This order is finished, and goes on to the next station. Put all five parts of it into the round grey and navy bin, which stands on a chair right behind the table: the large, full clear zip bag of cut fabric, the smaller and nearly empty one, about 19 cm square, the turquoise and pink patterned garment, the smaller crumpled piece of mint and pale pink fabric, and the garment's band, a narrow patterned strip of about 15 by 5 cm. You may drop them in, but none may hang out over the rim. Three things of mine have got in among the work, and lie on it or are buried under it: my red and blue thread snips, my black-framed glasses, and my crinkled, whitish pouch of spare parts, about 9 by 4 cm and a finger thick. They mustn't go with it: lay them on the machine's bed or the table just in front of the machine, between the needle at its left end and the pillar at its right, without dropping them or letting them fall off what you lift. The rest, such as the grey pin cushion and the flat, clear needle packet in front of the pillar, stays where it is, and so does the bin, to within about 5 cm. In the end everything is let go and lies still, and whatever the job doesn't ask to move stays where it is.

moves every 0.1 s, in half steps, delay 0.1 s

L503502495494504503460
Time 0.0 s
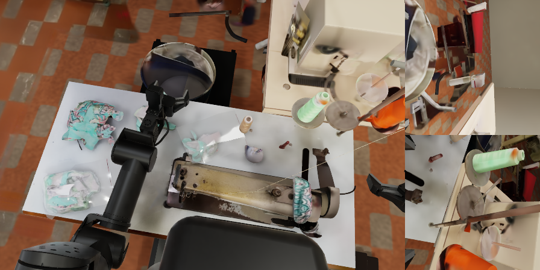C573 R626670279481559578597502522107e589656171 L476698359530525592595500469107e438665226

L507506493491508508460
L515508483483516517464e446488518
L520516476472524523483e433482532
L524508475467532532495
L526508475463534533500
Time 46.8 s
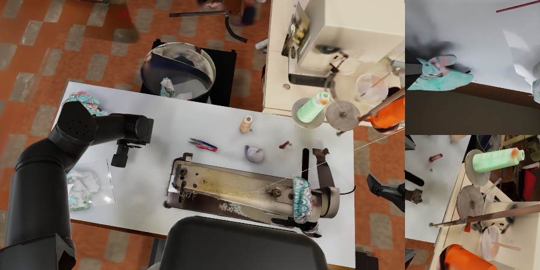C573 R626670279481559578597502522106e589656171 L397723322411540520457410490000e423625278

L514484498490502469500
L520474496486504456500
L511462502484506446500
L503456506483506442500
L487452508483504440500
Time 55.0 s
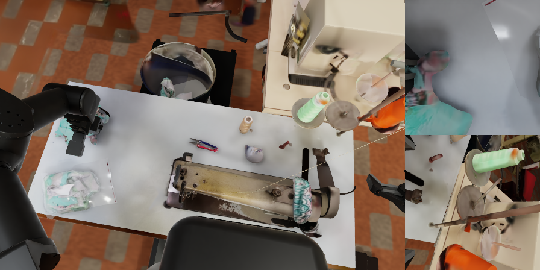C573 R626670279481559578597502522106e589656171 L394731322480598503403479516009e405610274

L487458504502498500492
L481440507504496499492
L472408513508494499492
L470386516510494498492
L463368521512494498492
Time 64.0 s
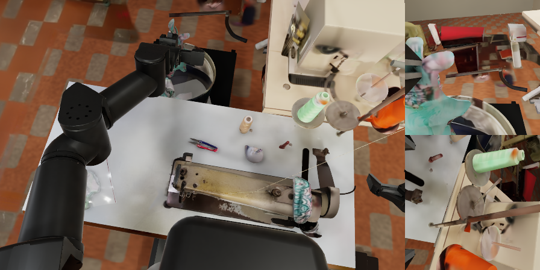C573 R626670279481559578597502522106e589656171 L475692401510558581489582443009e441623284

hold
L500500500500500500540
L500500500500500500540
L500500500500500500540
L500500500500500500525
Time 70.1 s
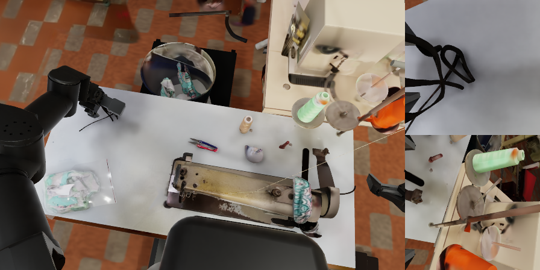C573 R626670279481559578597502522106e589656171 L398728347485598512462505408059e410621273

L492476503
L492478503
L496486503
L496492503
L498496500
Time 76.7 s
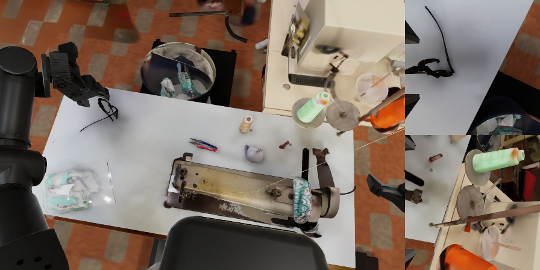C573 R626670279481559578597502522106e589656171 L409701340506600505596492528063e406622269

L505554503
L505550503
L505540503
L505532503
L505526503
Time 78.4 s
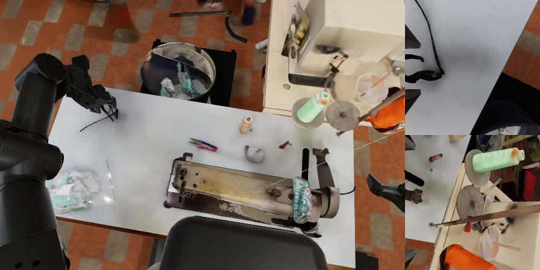C573 R626670279481559578597502522106e589656171 L410716341506600505596493528049e412623274

L498500500500500500489
L498498500500500500489
L500500500500500500489
L500500500500500500489
L500500500500500500489
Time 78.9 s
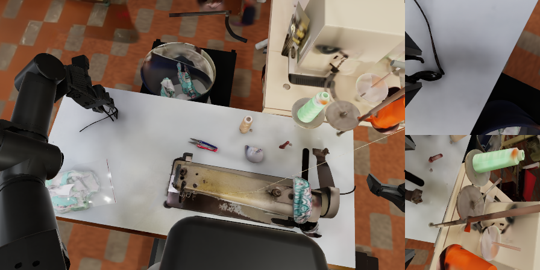C573 R626670279481559578597502522106e589656171 L410716341506600505596493528031e412623274

L500500500500500500489
L500500500500500500489
L500500500500500500489
L500500500500500500490
L500500500500500500494
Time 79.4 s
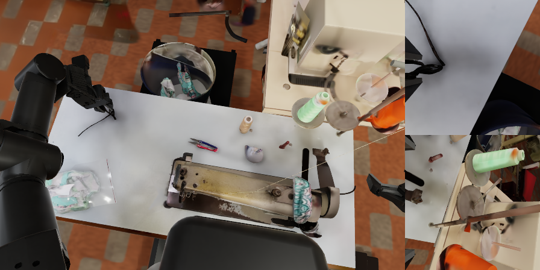C573 R626670279481559578597502522106e589656171 L410716341506600505596493528023e412623274

L500500500500500500494
L500500500500500500494
L500500500500500500504
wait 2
L502490498500500500490
L501480496
L507460481502506500490
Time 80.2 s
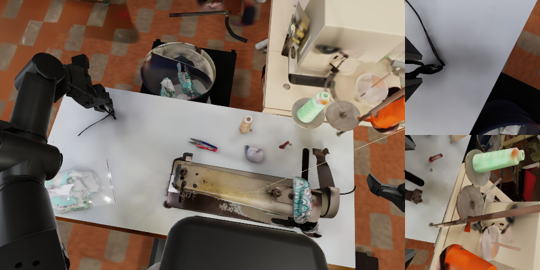C573 R626670279481559578597502522106e589656171 L411713341506600505596493528023e409624270

L512446465504510497490
L520460440511526496490
L525482416515540495490
L532498395517552495490e405476391
L533504388517556495490e409448399
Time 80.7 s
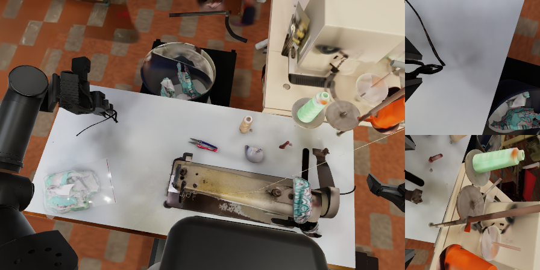C573 R626670279481559578597502522106e589656171 L418703330513598514599486506023e395625255

L532506383518560499490
L536506384518560497490
L540504375517558493490
L537504369513556492490
L516512399502536498490
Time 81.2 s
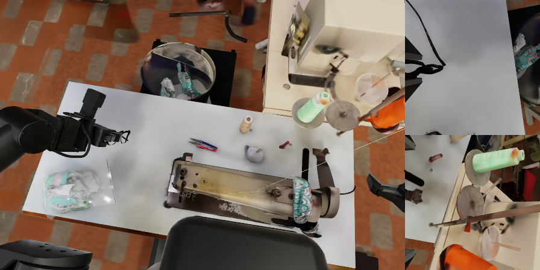C573 R626670279481559578597502522106e589656171 L430701304532591526585484450023e378601237

L520510395501534492490
L542496385508542478490
L543496354503544473490
L543496354499536470490
L544492362494530465490
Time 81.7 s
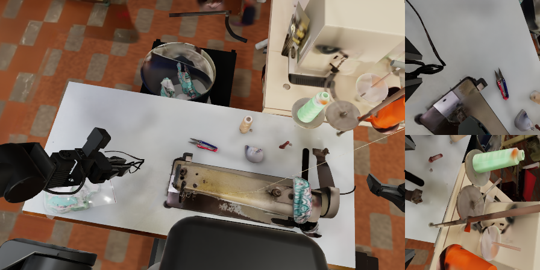C573 R626670279481559578597502522106e589656171 L441699276556581516559474423023e377582238

L548488363491526461490
L548490369489524459490
L551490369486522458490
L566492384490518465490
L585492395490516469490
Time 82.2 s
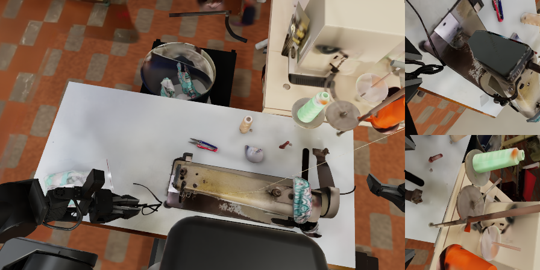C573 R626670279481559578597502522106e589656171 L455696245582557495527453416023e376589234

L612492423494510477490
L624496445496504487490
L636498467504504489490
L639504481510504490490
L637520494525506483490
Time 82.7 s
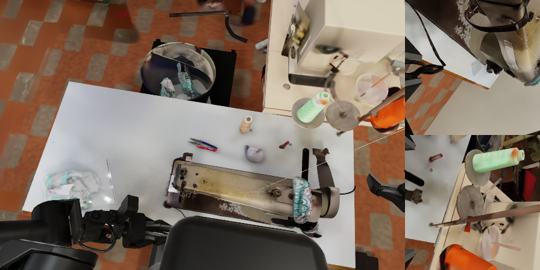C573 R626670279481559578597502522106e589656171 L484697231587548489516451414023e378611226

L632536499538508477490
L618554501546510473490
L610556500550512471490
L602560502550514473490
L602562500550514475490e613610472
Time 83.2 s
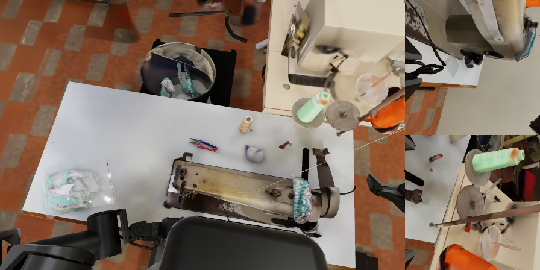C573 R626670279481559578597502522106e589656171 L512709230595531495497490401023e394641215

L590560504543510478490e611592484
L580556504531506482490
L554544506519504491490
L534532506509502494490
L519526505
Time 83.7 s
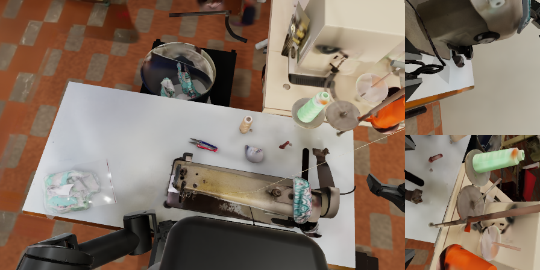C573 R626670279481559578597502522106e589656171 L528722230598519495491517402023e415658213

L514524501
L509512503
L504506501
L500504500
L498504498
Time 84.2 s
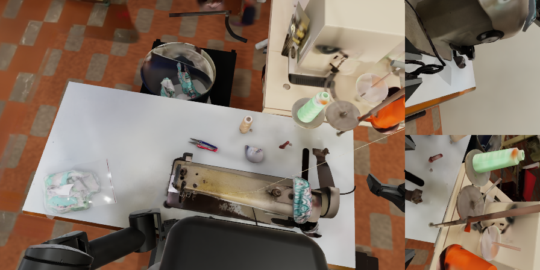C573 R626670279481559578597502522106e589656171 L530724230598518495492517402023e419660214

L498504498
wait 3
L500502498498500502532
L500502500500500502532
L502494500500500498525
L502496500500500498508
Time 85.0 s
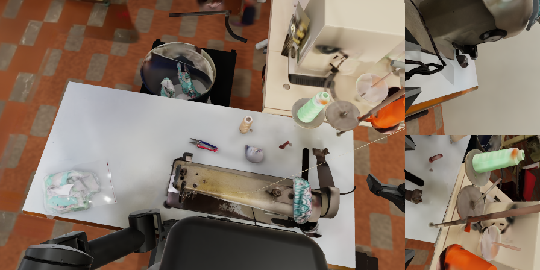C573 R626670279481559578597502522106e589656171 L530725230598519495491517402053e419660214

hold
hold
hold
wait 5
L486494502500500500522
L472488503500500500522
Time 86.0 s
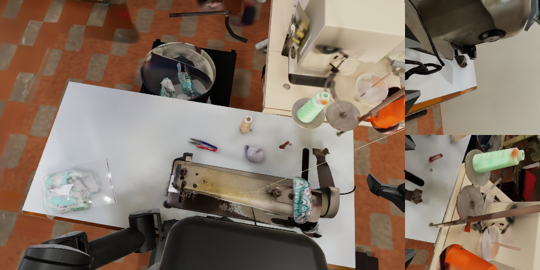C573 R626670279481559578597502522106e589656171 L530724230598519495491517402061e416659214

L431478502500500502516
L403468501
L375468506498498513500
L363466508496498521500
L357466510493496530500
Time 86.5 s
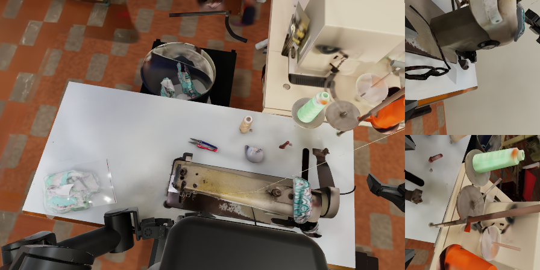C573 R626670279481559578597502522106e589656171 L506716233597525496492515401076e399645216

L355472510491494538500
L356470512491494540500
L358470511491496540500
L358474513493496540500
L357476516493496542500
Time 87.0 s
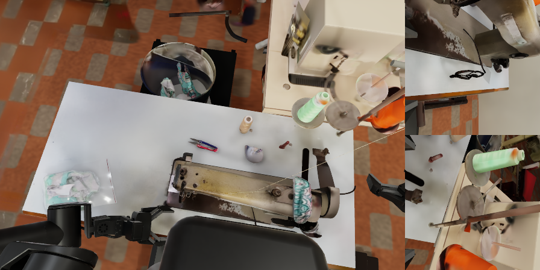C573 R626670279481559578597502522106e589656171 L475710237585552499495506400076e379616223

L355482520493496542500
L358482524495498541500
L357488528497498541500
L358488534498498543500
L359492540500498543500e529410546
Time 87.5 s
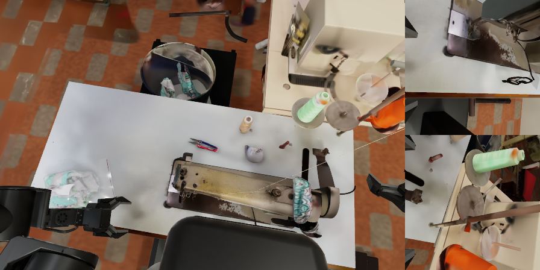C573 R626670279481559578597502522106e589656171 L436705245558581499499499400076e378582239

L360494544499498541500
L357498542500498543500
L358496546500498543500
L362494547499500541500
L361496550502500542500
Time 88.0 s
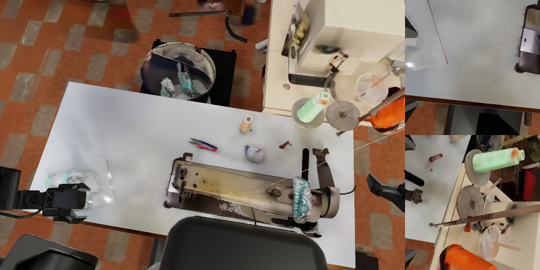C573 R626670279481559578597502522106e589656171 L405705254529596499502498400076e383568246

L372496547503498538500
L385496539500498535500
L418496529500500524500
L451498519501500514500
L477500508499500506500e497502494
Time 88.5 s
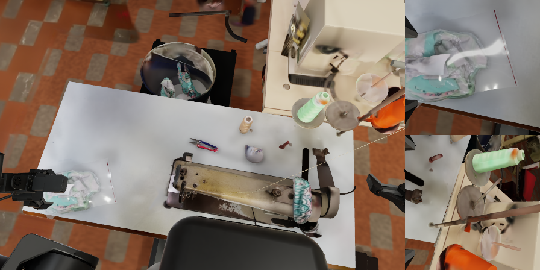C573 R626670279481559578597502522106e589656171 L378704264501600500503500400076e386564248

L491500504
hold
hold
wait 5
L498514500
L496528501
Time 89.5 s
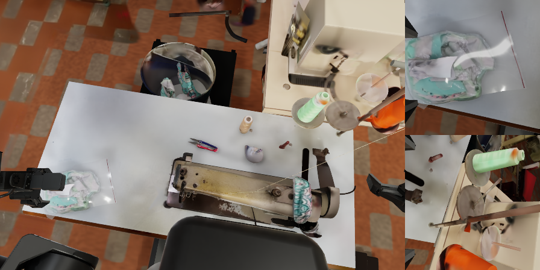C573 R626670279481559578597502522106e589656171 L376705265500600500503500400076e384567247

L498554500
L498574500
L502566498
L503546495
L502532500
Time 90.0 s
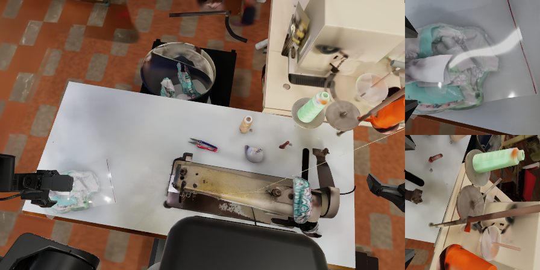C573 R626670279481559578597502522106e589656171 L376718265500600500503500400076e380578244

L502526498
L502514500
L502506498
hold
hold
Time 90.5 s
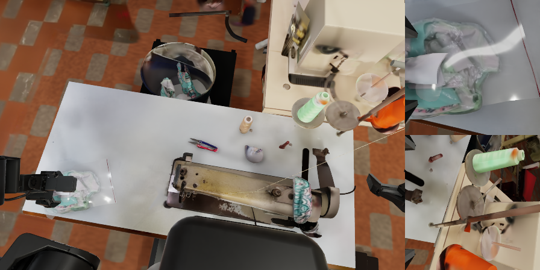C573 R626670279481559578597502522106e589656171 L376721265500600499503499400076e379583242

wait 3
L500500502502500500460
L500500502502500500460
L500500498500500500466
L500500498500500500483
L500500500500500500484
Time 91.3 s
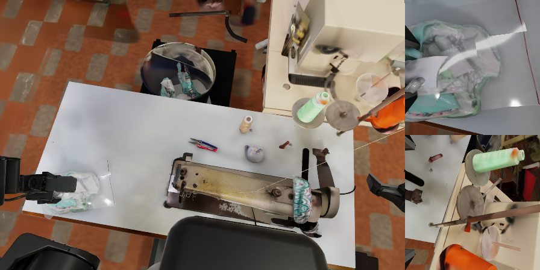C573 R626670279481559578597502522106e589656171 L376721265500600500503500400050e379583242

L500500500500500500484
hold
hold
hold
hold
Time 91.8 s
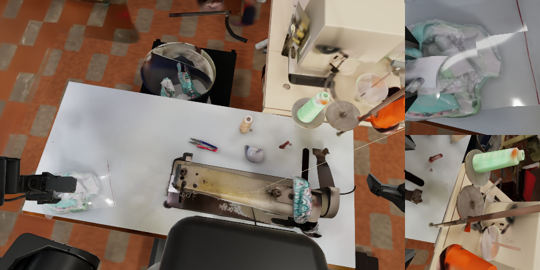C573 R626670279481559578597502522106e589656171 L376721265500600500503500400048e379583242

hold
L500500500500500500487
L500500500500500500492
L500500500500500500494
L500500500500500500495
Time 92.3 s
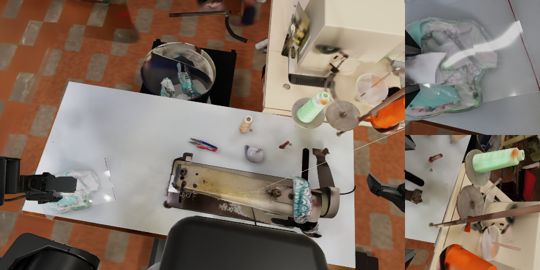C573 R626670279481559578597502522106e589656171 L376721265500600500503500400038e379583242

L500500500500500500495
L500500500500500500505
hold
L500500500500500500521
L500500500500500500521
L500500500500500500516
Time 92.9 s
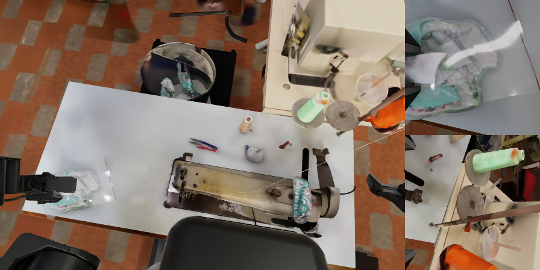C573 R626670279481559578597502522106e589656171 L376721265500600500503500400048e379583242

hold
hold
hold
hold
L500496500
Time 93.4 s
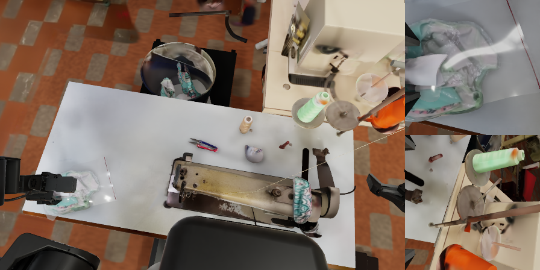C573 R626670279481559578597502522106e589656171 L376721265500600500503500400058e379582243

L500492498
L500492500
L500496500
hold
hold
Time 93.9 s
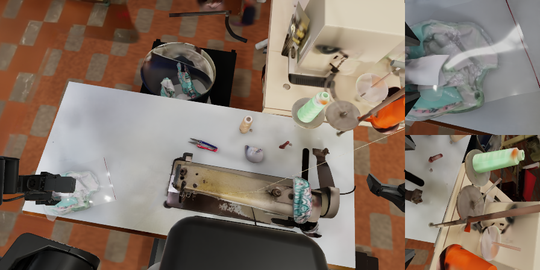C573 R626670279481559578597502522106e589656171 L376720264500600500503500400058e379581243

L502500502500500500474
L502500502500500500474
L500498502500500500482
L500500500500500500495
L500500500500500500495
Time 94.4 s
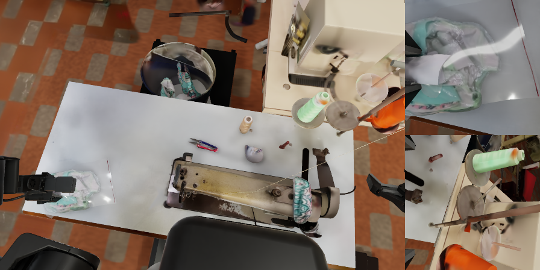C573 R626670279481559578597502522106e589656171 L376720264500600500503500400038e379581243

L500500500500500500495
L500500500500500500505
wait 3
L500490500500500500507
L500480500
L504454499500504500500
L510434498500506500500
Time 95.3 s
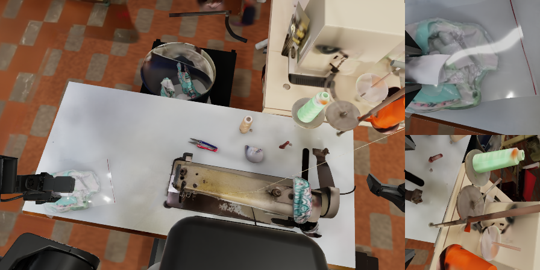C573 R626670279481559578597502522106e589656171 L377716264500600500502500400038e381577245

L531442490500520502500
L552462484500532502500
L582488473500546498500
L596504468500556498500
L605514463498558498500
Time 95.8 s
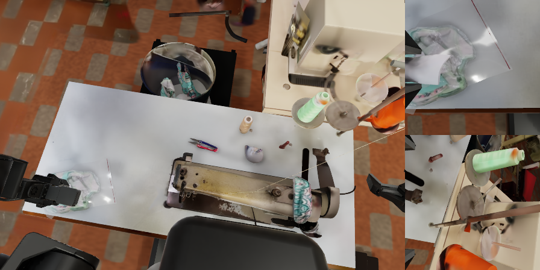C573 R626670279481559578597502522106e589656171 L391708260499600501470501405038e386568251

L607514462498560498500
L604514459496560499500
L602516457496560499500e505542528
L602516457498560498500e505552530
L602516457498558498500
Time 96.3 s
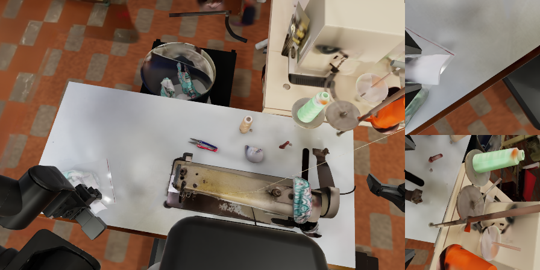C573 R626670279481559578597502522106e589656171 L416712254499600502424501435038e390576260

L603516453496560499500
L601518451494560499500
L608518448494560499500
L616518446496560499500
L626516445494552499500
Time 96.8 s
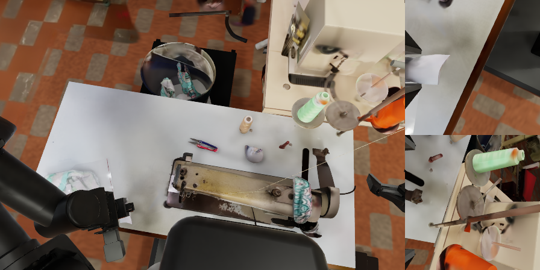C573 R626670279481559578597502522106e589656171 L442715247499600503402500482038e403593274

L632514446494546499500e605594554
L640510454495532497500e600592537
L639508459497520496500
L640504465497512496500
L640502465497506496500
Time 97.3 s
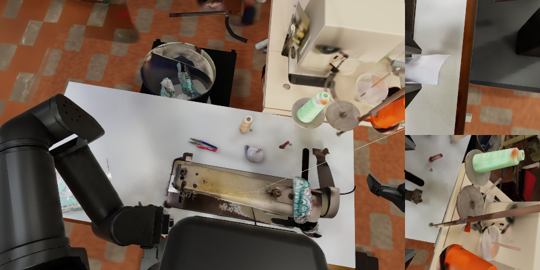C573 R626670279481559578597502522106e589656171 L471717238499600501400499506038e426611285

L633500472
L627500471
L602502500506500497500
L584502524513500496500e545528488
L556516539516500497500e522526488
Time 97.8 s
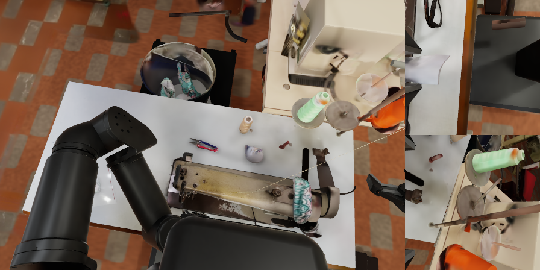C573 R626670279481559578597502522106e589656171 L501717238500600506400500507038e447624284

L539530538514500498500
L518552523508500499500
L509568506
L497560496e483546473
L497544494e477540474
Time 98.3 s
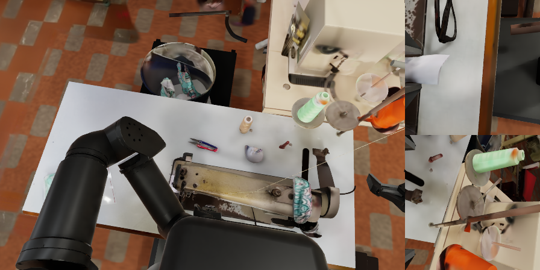C573 R626670279481559578597502522106e589656171 L507729243502599513400501508038e450630281

L497532492
L499526494
L502514498
L502506498e490510492
L501502496e491508494
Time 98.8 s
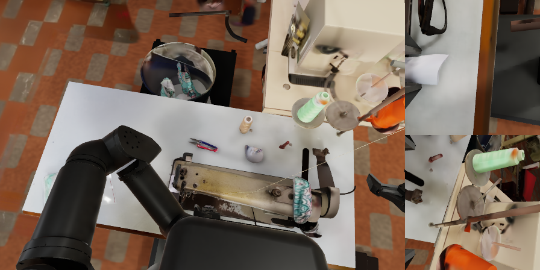C573 R626670279481559578597502522106e589656171 L506734243502599512400501508038e448635277

L497502496
hold
hold
L500502498500500500517
L500502498500500500517
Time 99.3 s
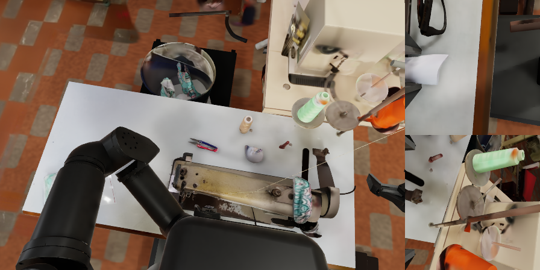C573 R626670279481559578597502522106e589656171 L506734243502599512400501507041e447636277

L500500500500500500512
hold
hold
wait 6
L500486500
L500472500
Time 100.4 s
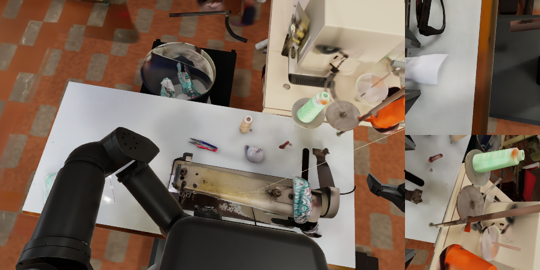C573 R626670279481559578597502522106e589656171 L506733242502599512400501507053e446635277

L500444500
L500422498e479476516
L488430480492500499500e467484508
L475452462486500501500
L454476458484500503500
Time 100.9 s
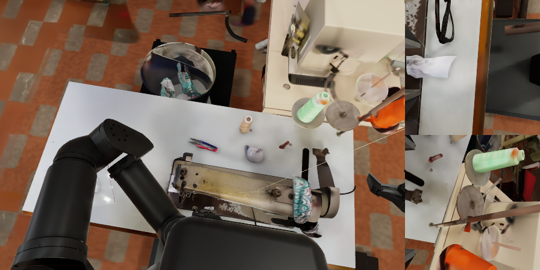C573 R626670279481559578597502522106e589656171 L503719238501600507400501508053e440631279

L440488460484500503500
L410498484491498504500
L392500507
L374502521
L366500524
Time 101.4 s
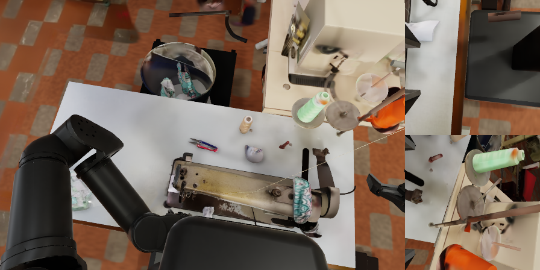C573 R626670279481559578597502522106e589656171 L482717235501600500400501508053e422622277

L362500533501496504500
L363498543501492504500
L371496560501486508500
L377496571502482510500
L388496589502476510500
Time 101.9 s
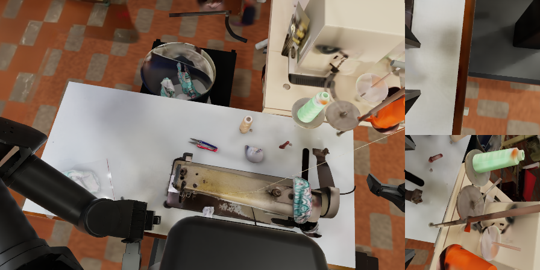C573 R626670279481559578597502522106e589656171 L450717244497600498400497502053e397603269

L392494599502472512500
L400492610504472513500
L400492610504470513500
L410492600504474511500
L419494590504476509500
